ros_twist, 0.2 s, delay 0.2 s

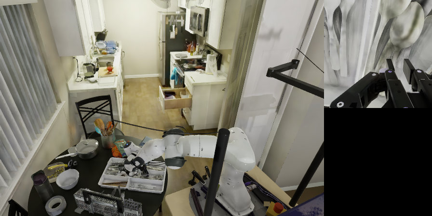R 506 335 39, -12 -36 -93, 96 -29 -1, 21. Camera -521 617 1291, 80 -32 -51, -37 -93 0

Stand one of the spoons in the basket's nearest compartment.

twist: {linear: {x: 0.002, y: -0.002, z: 0.001}, angular: {x: 0.01, y: -0.01, z: -0.02}}
gripper: {position: 0.022}
